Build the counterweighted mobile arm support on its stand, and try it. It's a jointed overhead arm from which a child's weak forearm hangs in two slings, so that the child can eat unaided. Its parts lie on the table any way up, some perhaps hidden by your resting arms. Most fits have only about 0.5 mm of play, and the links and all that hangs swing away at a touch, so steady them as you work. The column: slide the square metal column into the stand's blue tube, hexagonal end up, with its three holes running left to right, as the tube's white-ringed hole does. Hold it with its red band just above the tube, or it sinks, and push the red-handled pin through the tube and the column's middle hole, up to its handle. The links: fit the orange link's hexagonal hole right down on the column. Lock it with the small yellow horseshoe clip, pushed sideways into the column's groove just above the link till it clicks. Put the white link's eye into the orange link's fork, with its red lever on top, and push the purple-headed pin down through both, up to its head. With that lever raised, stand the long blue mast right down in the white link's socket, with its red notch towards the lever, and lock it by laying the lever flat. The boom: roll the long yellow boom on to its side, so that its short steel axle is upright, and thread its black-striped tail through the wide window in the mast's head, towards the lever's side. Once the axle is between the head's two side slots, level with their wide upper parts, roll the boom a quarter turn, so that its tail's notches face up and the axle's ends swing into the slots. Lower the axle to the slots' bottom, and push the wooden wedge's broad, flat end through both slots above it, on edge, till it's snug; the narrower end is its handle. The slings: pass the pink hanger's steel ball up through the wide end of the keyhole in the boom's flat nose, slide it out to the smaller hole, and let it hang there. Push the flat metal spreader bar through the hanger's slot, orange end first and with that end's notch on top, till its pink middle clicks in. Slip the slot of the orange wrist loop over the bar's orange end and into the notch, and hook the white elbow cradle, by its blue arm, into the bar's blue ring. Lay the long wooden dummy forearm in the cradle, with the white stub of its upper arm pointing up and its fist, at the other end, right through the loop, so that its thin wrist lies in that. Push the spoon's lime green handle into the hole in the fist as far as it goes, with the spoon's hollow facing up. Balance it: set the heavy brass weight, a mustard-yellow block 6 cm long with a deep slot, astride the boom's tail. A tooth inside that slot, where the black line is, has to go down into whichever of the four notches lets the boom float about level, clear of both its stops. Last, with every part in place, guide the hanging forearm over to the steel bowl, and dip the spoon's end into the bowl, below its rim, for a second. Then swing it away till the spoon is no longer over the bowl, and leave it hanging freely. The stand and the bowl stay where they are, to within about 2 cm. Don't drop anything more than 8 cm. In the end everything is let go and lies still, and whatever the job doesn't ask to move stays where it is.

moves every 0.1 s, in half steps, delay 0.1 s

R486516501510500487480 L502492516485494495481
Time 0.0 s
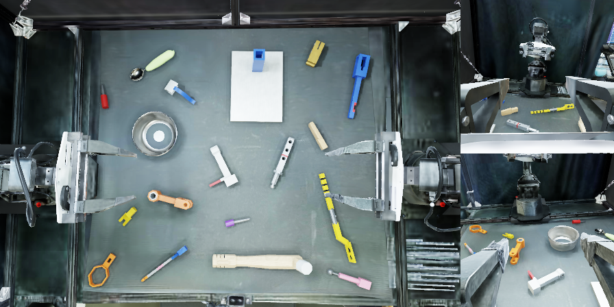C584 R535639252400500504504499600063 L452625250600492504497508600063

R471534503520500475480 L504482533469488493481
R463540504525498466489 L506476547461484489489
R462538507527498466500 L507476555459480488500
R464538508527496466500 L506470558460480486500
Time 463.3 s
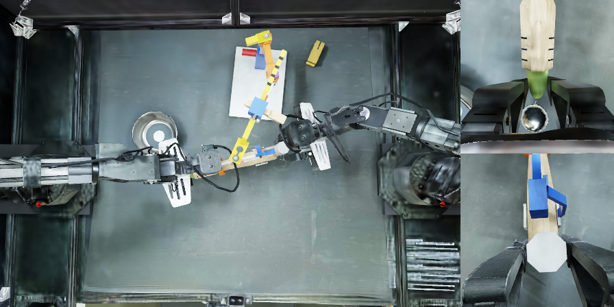C584 R520686267429567479476506597028 L465699251516599497475507596017

R507508497 L497494497
R507506495 L497496497
R507506495 L497496497
R507506495 L497496497
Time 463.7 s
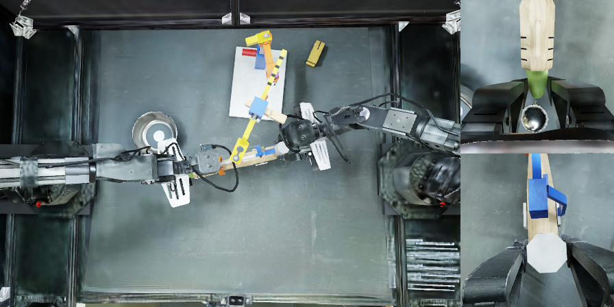C584 R521686267429567479476506597028 L465698251517598497474507596017

R507506495 L496498495
R507506495 L497496497
R505506496 L497496497
R503504497 L497498497
L496498495
L497498497
L497498497
L497498497
L497498497
L497498497
L496498495
L494498496499500503526
L497498497499500503526
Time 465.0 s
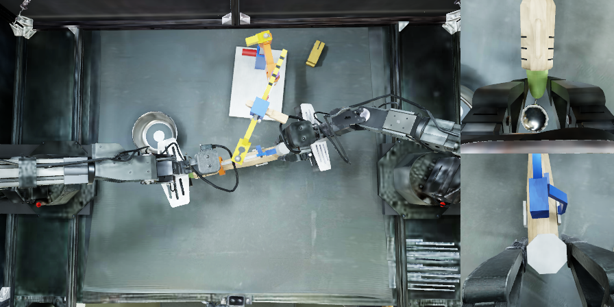C584 R521687267429568479477506597028 L465698251518598497474508596019

L497500497501500502521
hold
hold
L500498496
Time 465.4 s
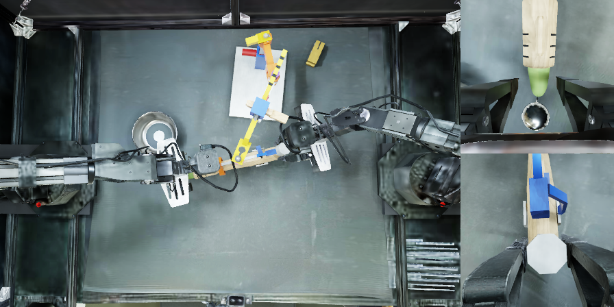C584 R521687267429568479477506597028 L464698251517599497474507596042

L500498496
L499496496
L499494496
L497476497
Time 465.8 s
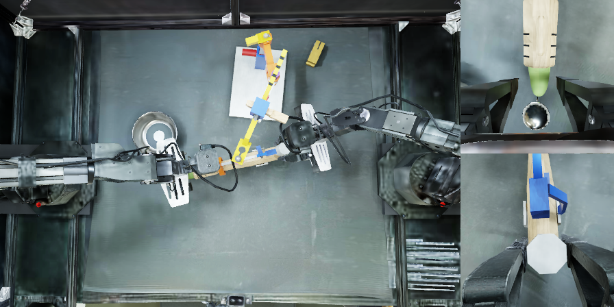C584 R521687267430568479477506597028 L464698251517599497474507596042

L495462498
R501500502500500500526 L501438504496502495500
R501500502500500500526 L510424509494504490500
R500498500500500500522 L526420522491506482500
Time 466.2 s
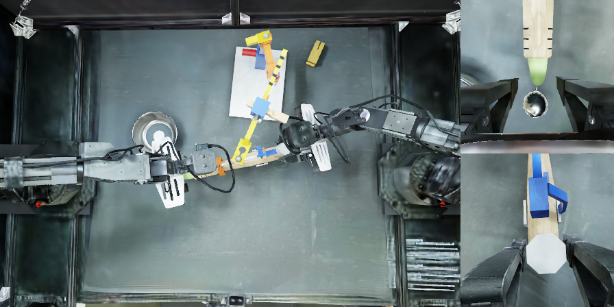C584 R521687267430568479476506597040 L463691251517598496476508597042

R498498501500500500505 L540422529486510475500
L536442525489508478500
R498496501 L540444531489508477500
R498496501 L546442534488514470500
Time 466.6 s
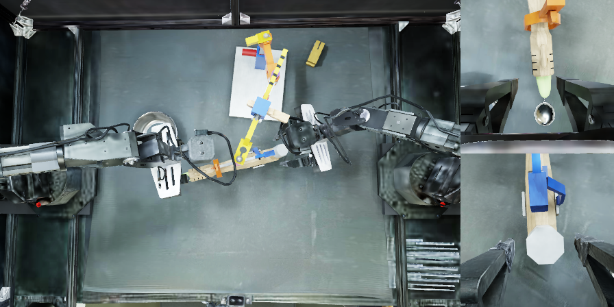C584 R522688267430568479476505597053 L467680255528595488483517597042

R499496503 L539450534490510474500
R509486505 L541450540491510471500
R516476507 L547446544492516464500
R512476508 L536458535493510472500
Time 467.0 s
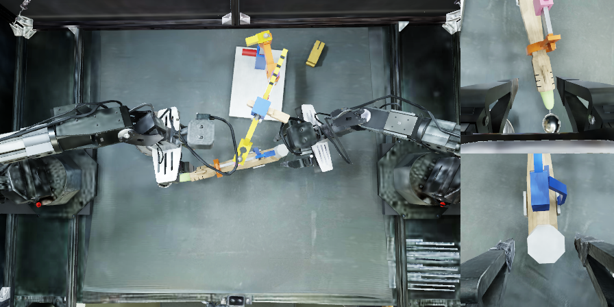C584 R523687266430568478475506597053 L473671261541589480497523597042

R526468516 L536464542495508472500
R539456517 L542460546498514467500
R547456531504500500500 L548460556499516460493
R547464537507498497500 L547462559498516458493
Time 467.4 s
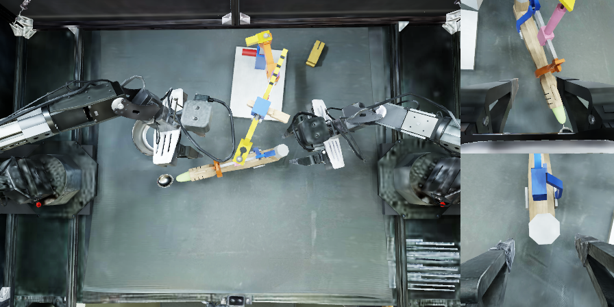C584 R528681268430568478475505597053 L478665268555579475511523597040

R541486555517492489500 L547466554502516456495
R532498569524488484500 L548468550505514457500
R522504584529484482500 L549470547507512458500
R520512589532482479500 L549472543507512458500
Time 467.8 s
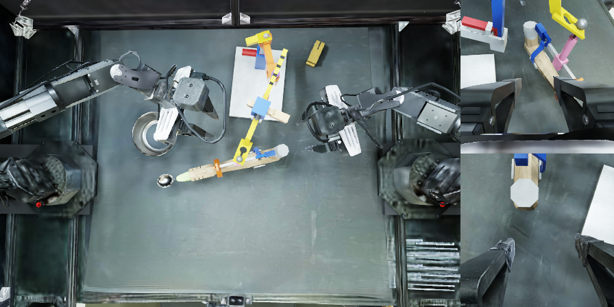C584 R535679277437575482469497595053 L484660277570565470527514595035

R511508565523488487500 L536478531503506471500
R509508565522488485500 L536478526506506472500
R512512575525484482500 L544474525512510465500
R507506562518488486500 L534478521509506473500
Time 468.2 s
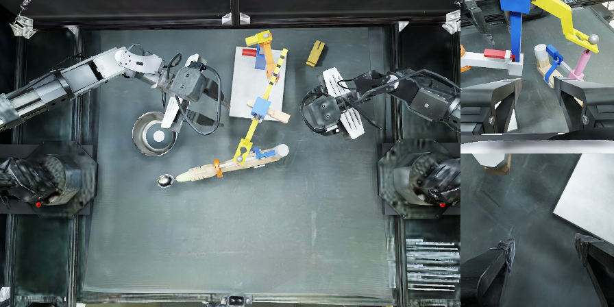C584 R539682288447584488459487590053 L490657281580552469535502594035

R509506565519486484500 L531478520506502476500
R512510575524482480500 L533478519508504476500
R516514588527478476500 L528482517505502481500
R519514591526476474500 L518486512502500488500
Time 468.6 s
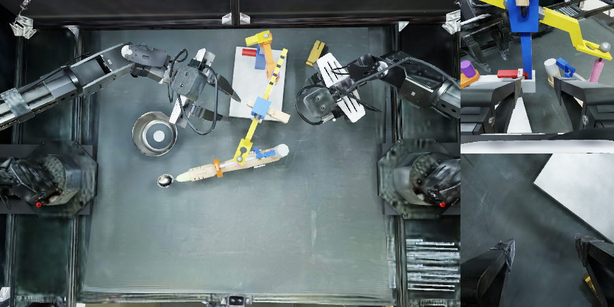C584 R541684299459591494447482583053 L494655284585543469538490592035

R519514591526476473500 L510488509500500494500
R519514591525476471500 L507490508
R518514590525476471500 L507490508
R518512590525476471500 L507492506
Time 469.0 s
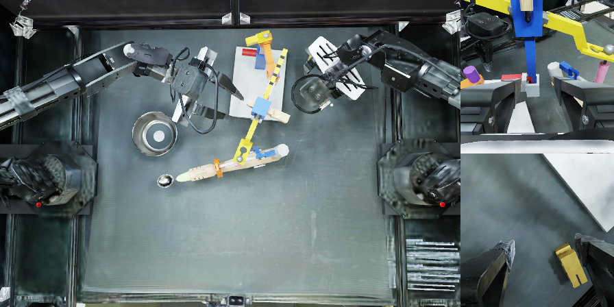C584 R545687313476597502431481570053 L495654284586541469539489592035

R519512591524476469500 L507490506
R518512588522476470500 L507492506
R511506565516484481500 L507492506
R509502556513488484500 L507490506
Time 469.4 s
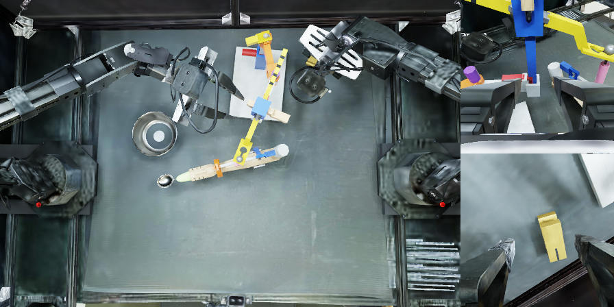C584 R548690326493599512418488556053 L495655284586541469538489592035

R509500555511488485500 L506490504
R508500553511488485500 L504492505
R508498546510490487500 L504492505
R507498540509492490500 L504492505
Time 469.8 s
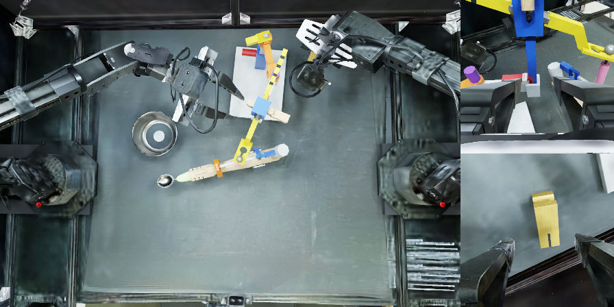C584 R549692333502599517413493549053 L495655284586541469539489592035

R505496535508494493500 L504492505
R504496533508496493500 L504492505
R504496531506496493500 L506492504
R504494531507496495500 L503496503
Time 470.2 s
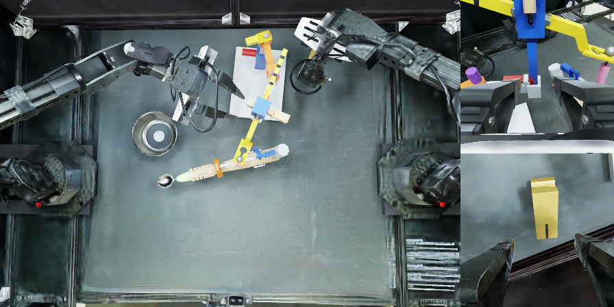C584 R550693337507598520411497545053 L496654285586540469538489592035

R501494525507496495500
R501492523506498498500
R499492520504498499500
R498490518
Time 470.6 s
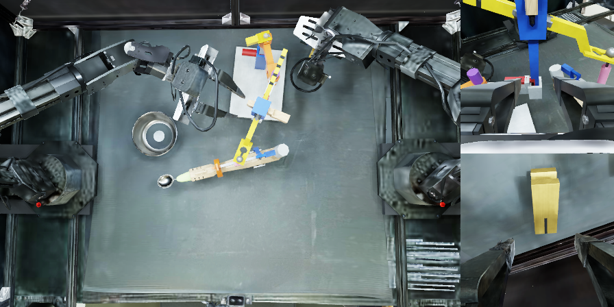C584 R550693339510597522409499542053 L496654285586540469538489592035

R499490513
R499490513
R499490513
R499490513
R499490513
R499490513
R499490513
R499490513
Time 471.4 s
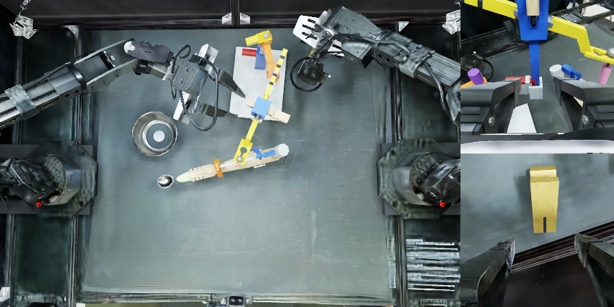C584 R550693340510597523409500542053 L496653285586540469538489592035

R499494509
R500496504
hold
hold
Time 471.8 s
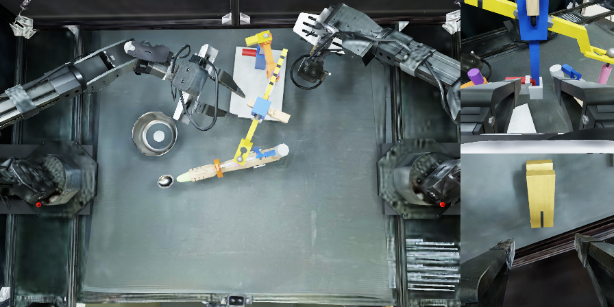C584 R550692341510597523409499542053 L496653285586540469538489592035

R502518506 L517506493500498500500
R504534509 L532512487
R504538509502498499500 L535510484499498498500
R508538503 L534512478
R508536499 L529508482
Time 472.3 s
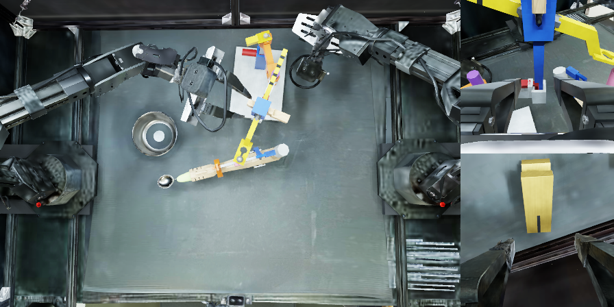C584 R550696343509597524409498541053 L500655285587539470536489593035

R507532497 L526508483
R508528499 L521506483500500500500
R507520497 L516502487
R509518496 L514502486
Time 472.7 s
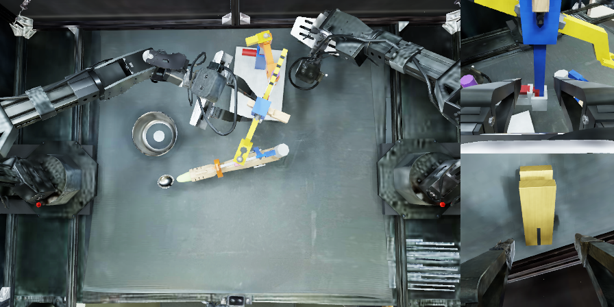C584 R550701344509596525408498540053 L504657284587539471535489593035

R507520495 L516504485
R507522497 L518504484
R509518494 L514502486
R507512495 L510498487
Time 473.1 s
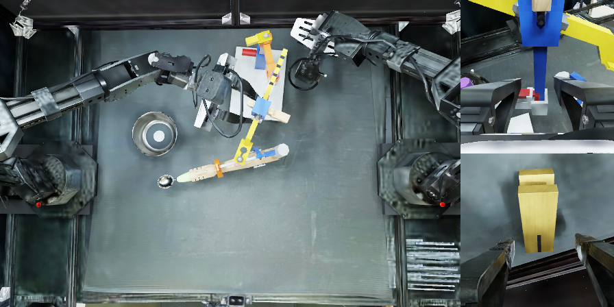C584 R550703344509596525408498540053 L506658283587539471535490593035

R506510493 L506498489
R506508493 L506500487
R506508493 L504498488
R508508493 L504498488
R508508493 L504498488
R506506493 L504498488
R506506493 L503498490
R506506493 L503498490
R505504496 L503498490
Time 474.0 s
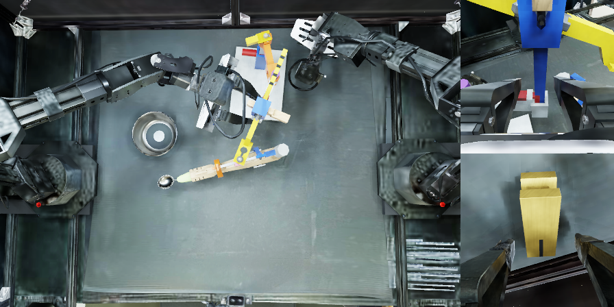C584 R551704344509596525409499541053 L507658283588539471535490593035

R505504496 L503498490
R505504496 L503498490
R505504496 L503498490
R505504496 L502498493
R505504496
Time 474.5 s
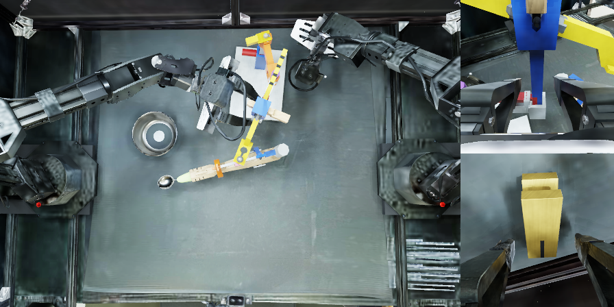C584 R551704344509596525409499541053 L507658282587539471536490593035

R503502497
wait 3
R502502499
R503506497
R503506497
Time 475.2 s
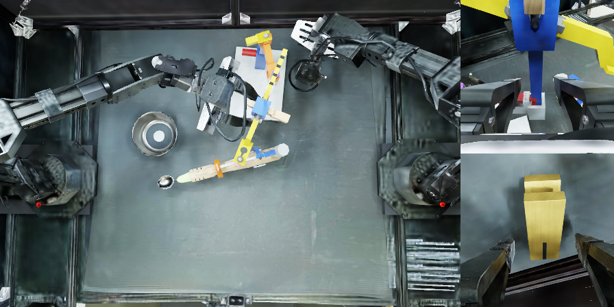C584 R551704343510597524409499541053 L507658282587539471536490593035

R501506497
R500502500500500500460 L499498498500500500465
R500502500500500500460 L500498500500500500465
R501502497500500500460 L500498500500500500479
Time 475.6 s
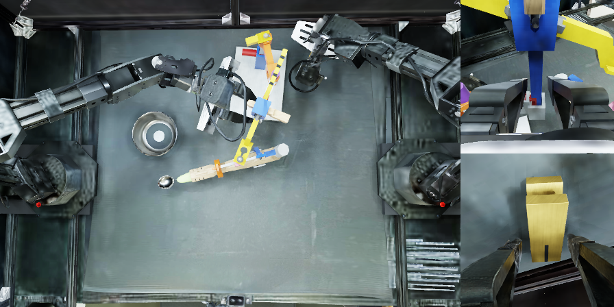C584 R551705343510597524409499541032 L507658282587539471536489593016

R501502497500500500477 L499498498502500499489
R501504497500500500477 L500498500500500500489
R499502498500500500477 L500498500500500500489
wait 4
R501484497
R502466495
R502450495
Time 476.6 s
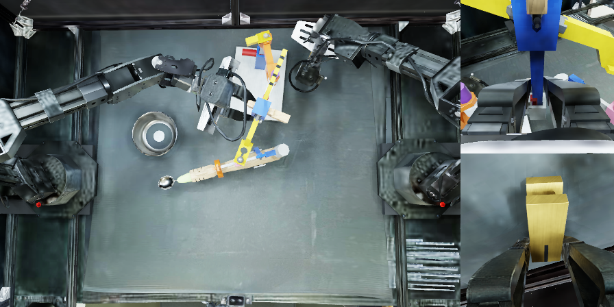C584 R552705343510597524409499541024 L507658282587539471536489593011

R499434498
R496434501
R493436505504500505490
R490448508504500505490
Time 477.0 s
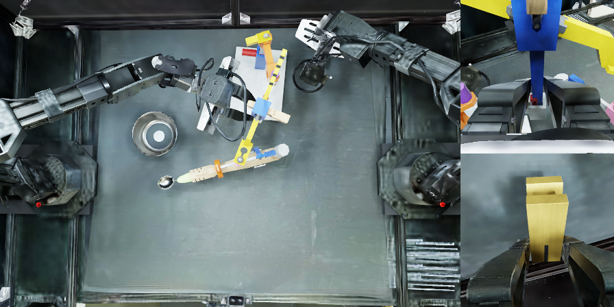C584 R554699341512597522409502542024 L507658282587539471536489593011

R491458510506498504490
R489466511507498506490
R489470511507498506490
R489474511504498505490
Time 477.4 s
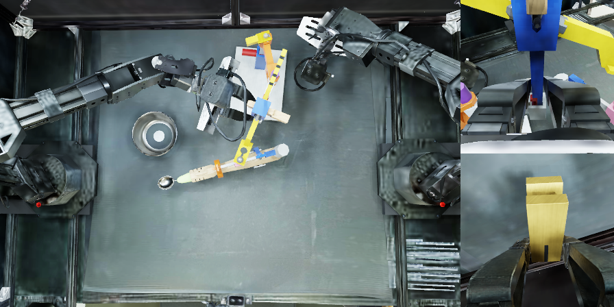C584 R554696341512597522409502542024 L507658282587539471536489593011

R490476508504498505490
R491476510504500505490
R491474510506500504490
R489474511506500504490
R489474511506498504490
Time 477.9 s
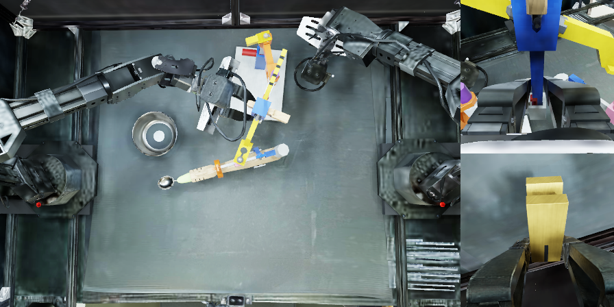C584 R554696341512597522409502542024 L507658282587539471536489593011

R489476511504498505490
R489476511504498505490
R489474511506500504490
R489474511506500504490
R489474511506498504490
R489476511504498505490
R489476511504498505490
R491454504505512517490
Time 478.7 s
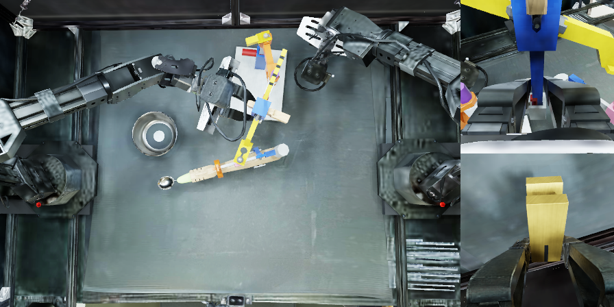C584 R554696341512597522409502542024 L507658282587539471536489593011

R491434495505524528490
R496422489505532535490
R500424485503534535490
R500426483502534538490
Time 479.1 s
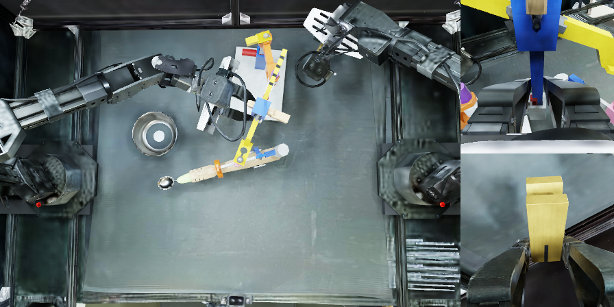C584 R554689338502598522416490554024 L507658282587539471536489593011

R500426483500536539490
R500426483500536539490
R498428484500534539490
R496428484500534539490
